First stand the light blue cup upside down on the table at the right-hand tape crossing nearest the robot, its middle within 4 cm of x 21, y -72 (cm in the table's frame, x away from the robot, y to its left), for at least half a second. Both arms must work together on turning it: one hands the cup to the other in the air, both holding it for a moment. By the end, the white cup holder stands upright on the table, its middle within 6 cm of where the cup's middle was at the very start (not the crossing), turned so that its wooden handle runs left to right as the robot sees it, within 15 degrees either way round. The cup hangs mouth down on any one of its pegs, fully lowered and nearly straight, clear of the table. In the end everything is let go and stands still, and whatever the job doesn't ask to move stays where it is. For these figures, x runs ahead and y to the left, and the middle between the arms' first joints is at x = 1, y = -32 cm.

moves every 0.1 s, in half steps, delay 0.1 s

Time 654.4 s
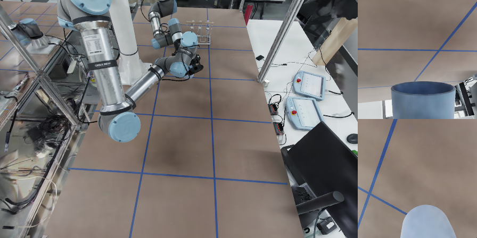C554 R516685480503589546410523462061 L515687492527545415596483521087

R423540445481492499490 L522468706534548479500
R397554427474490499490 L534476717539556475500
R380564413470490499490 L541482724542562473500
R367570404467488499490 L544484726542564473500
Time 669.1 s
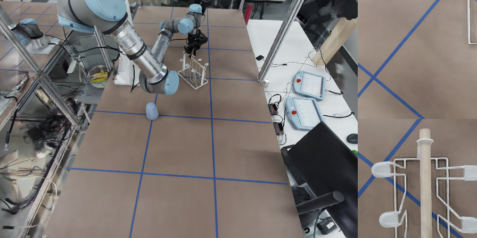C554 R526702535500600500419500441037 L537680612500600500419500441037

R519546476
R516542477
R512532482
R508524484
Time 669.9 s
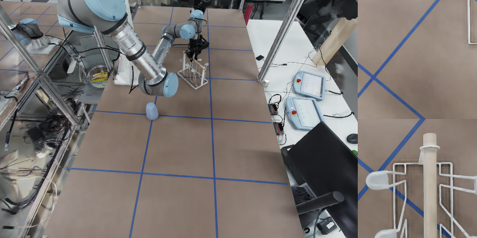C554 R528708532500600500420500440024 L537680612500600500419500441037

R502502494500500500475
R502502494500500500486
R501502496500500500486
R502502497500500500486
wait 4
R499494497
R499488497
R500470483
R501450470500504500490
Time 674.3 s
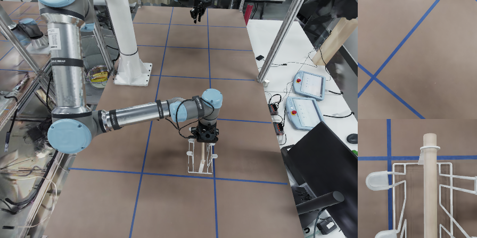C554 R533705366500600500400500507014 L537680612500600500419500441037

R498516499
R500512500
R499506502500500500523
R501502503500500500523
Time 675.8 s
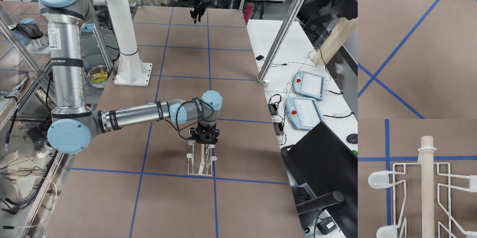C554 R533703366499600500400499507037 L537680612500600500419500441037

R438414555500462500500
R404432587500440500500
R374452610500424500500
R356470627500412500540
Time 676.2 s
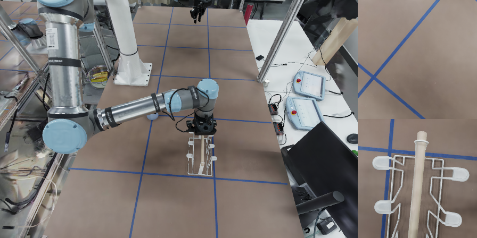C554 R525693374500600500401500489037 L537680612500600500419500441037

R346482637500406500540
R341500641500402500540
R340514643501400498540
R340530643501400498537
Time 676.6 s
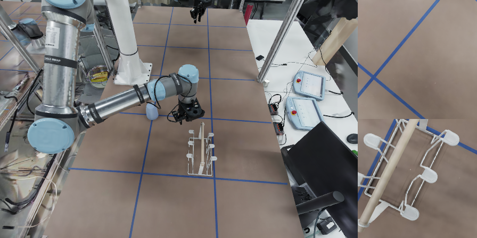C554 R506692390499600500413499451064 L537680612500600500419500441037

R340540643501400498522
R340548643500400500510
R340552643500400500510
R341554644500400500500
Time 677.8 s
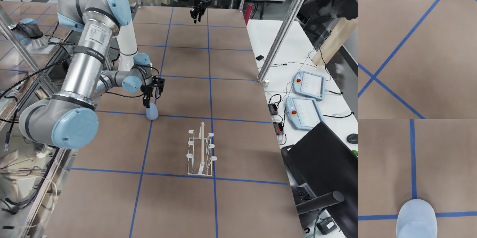C554 R456715436500600500492500400087 L537680612500600500419500441037

R476528520
R488514511
R495508507
R499504502
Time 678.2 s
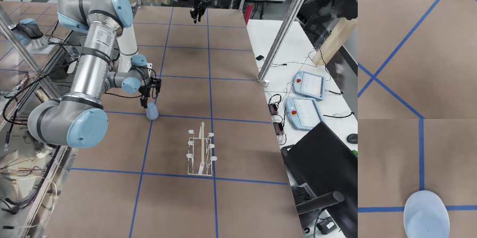C554 R453718438500600500493500400087 L537680612500600500419500441037

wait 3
R503506499
R506512499
R513528499
R520540499
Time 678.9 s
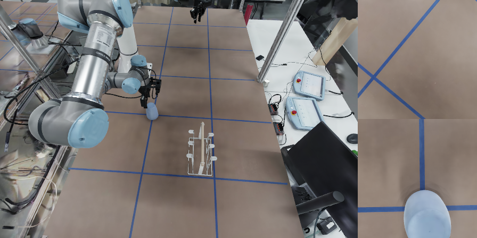C554 R453719438500600500493500400087 L537680612500600500419500441037

R526552498
R528560498
R524550497
R520540499
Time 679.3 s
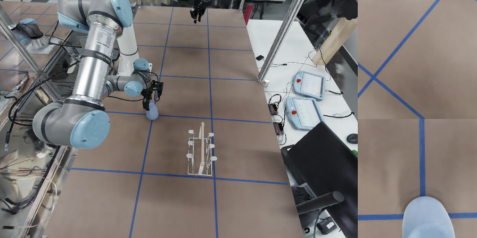C554 R457726438500600500493500400087 L537680612500600500419500441037

R514528500
R510520500
R507510500500500500460
R504504501500500500460
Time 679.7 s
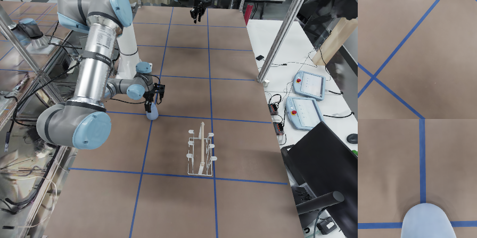C554 R458729438500600500493500400087 L537680612500600500419500441037

R503500499500500500460
hold
R501500498500500500460
R500500500500500500460
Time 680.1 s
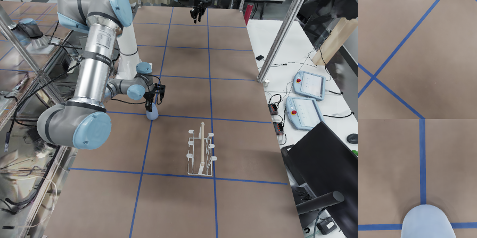C554 R458729438500600500493500400059 L537680612500600500419500441037

R500500500500500500460
R500490500500500500460
R500480500
R508454491
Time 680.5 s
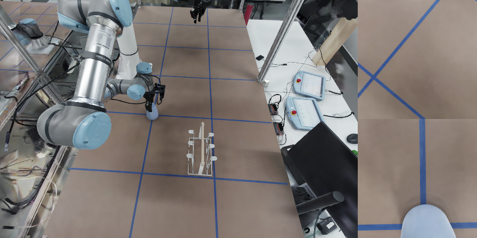C554 R458728438500600500493500400059 L537680612500600500419500441037

R515430481
R536412454
R555400433
R575396408
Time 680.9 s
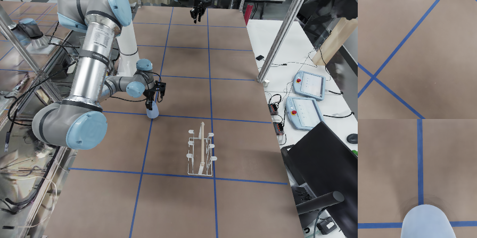C554 R461720435500600500493500400059 L537680612500600500419500441037

R588394393
R596394381
R602394376
R603396374
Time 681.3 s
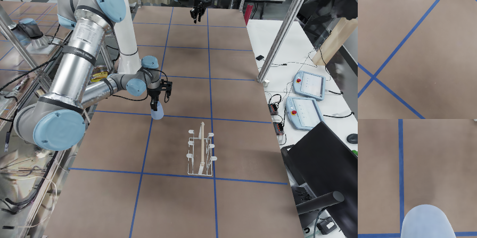C554 R473706420500600499493499400059 L537680612500600500419500441037

R604396372
R606396374
R606398374
R606406374
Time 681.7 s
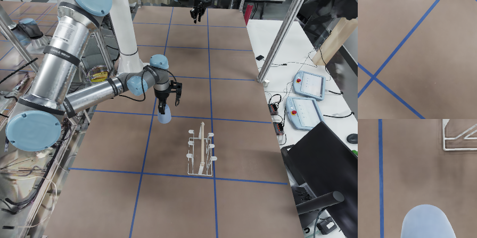C554 R485695407500600499493499400059 L537680612500600500419500441037

R606414374
R599428379
R596440384
R579454406
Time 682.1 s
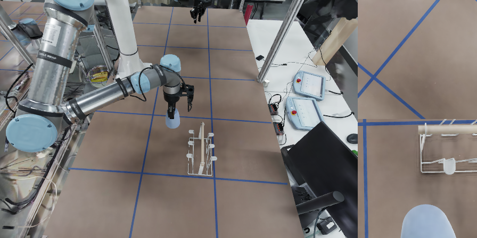C554 R499685390500600499493499400059 L537680612500600500419500441037

R561466425
R541478451
R525488471
R513494485
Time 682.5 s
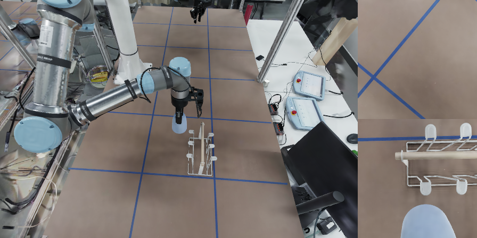C554 R504682383500600500493500400059 L537680612500600500419500441037

R506496492
R502498497
hold
hold
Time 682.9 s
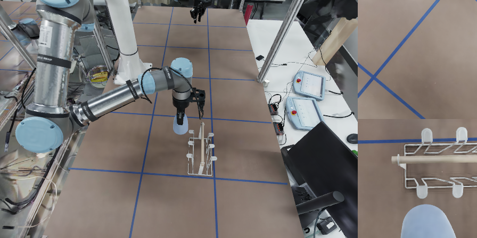C554 R505682383500600500493500400059 L537680612500600500419500441037

hold
R513500499
R524500500
R556506499
R582510500
R584532501
R577550501
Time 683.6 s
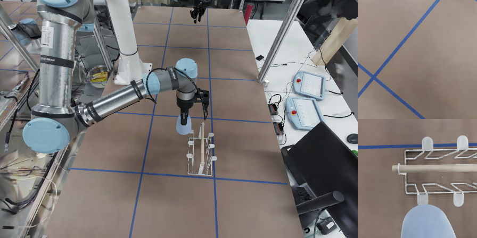C554 R513684382500600500493500400059 L537680612500600500419500441037

R555576501
R533598501
R519612501
R507620500
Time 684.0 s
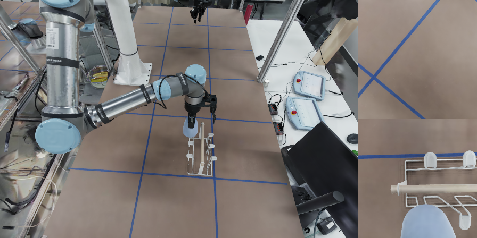C554 R519692383500600500493500400059 L537680612500600500419500441037

R501616498
R498608499
R498592499
R498576499
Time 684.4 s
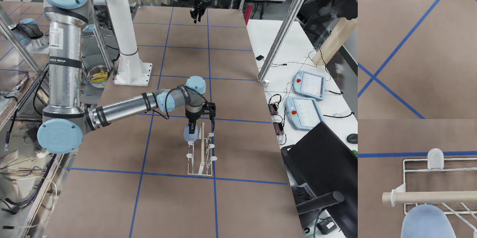C554 R519707383500600500493500400059 L537680612500600500419500441037

R498556499
R498538499
R497526498
R497518498
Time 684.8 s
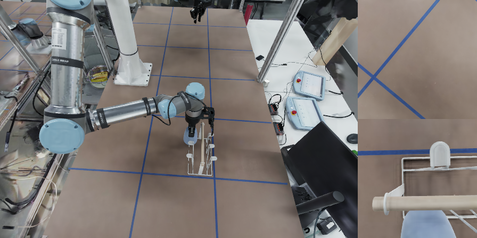C554 R519712383500600500493500400059 L537680612500600500419500441037

R497510498500498500514
R498504499500498500514
R498502499500498500514
R498500499500498500514
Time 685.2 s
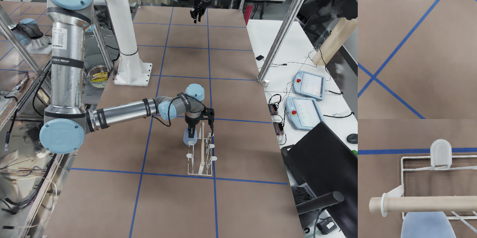C554 R519713383500600500493500400061 L537680612500600500419500441037

R498500499500500500512
hold
hold
hold
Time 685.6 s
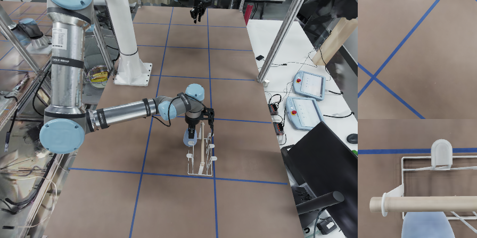C554 R519713383500600500493500400073 L537680612500600500419500441037

R498492499
R498482499
R497452501
R497426501
R483394500
R472370502
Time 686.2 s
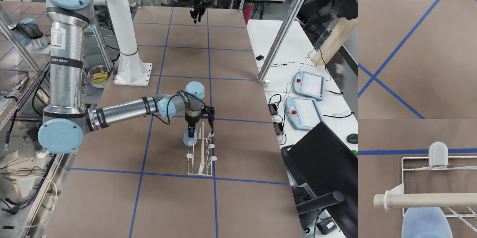C554 R519707382500600500493500400073 L537680612500600500419500441037

R451354505
R432348504
R435368504
R442392504
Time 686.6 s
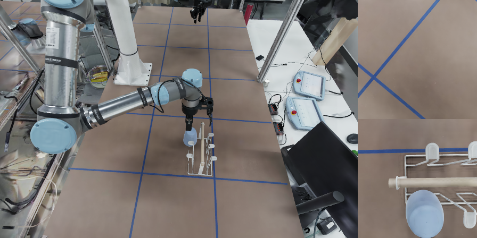C554 R513690383500600500493500400073 L537680612500600500419500441037

R459428503
R474456502
R484478501
R492490502
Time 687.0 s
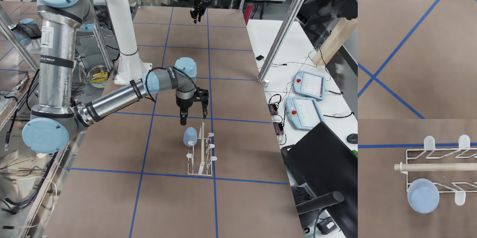C554 R508681383500600500493500400073 L537680612500600500419500441037

R496496499
hold
hold
hold
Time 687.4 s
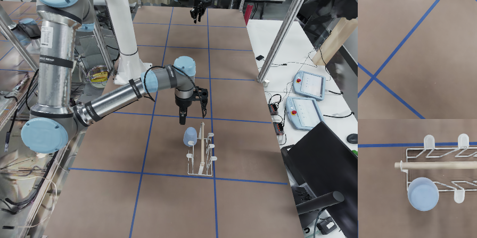C554 R508681383500600500493500400073 L537680612500600500419500441037

hold
hold
hold
hold
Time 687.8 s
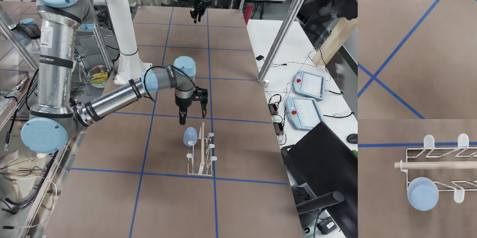C554 R508681383500600500493500400073 L537680612500600500419500441037

hold
hold
hold
hold
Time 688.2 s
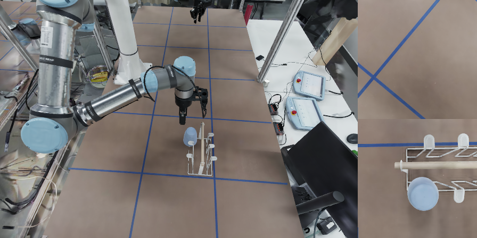C554 R508681383500600500493500400073 L537680612500600500419500441037

hold
hold
hold
hold
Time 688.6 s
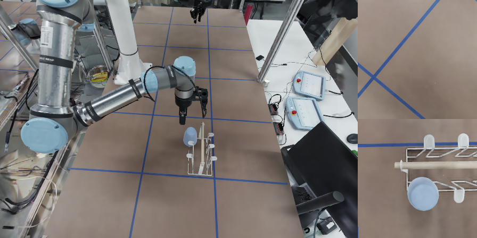C554 R508681383500600500493500400073 L537680612500600500419500441037

done
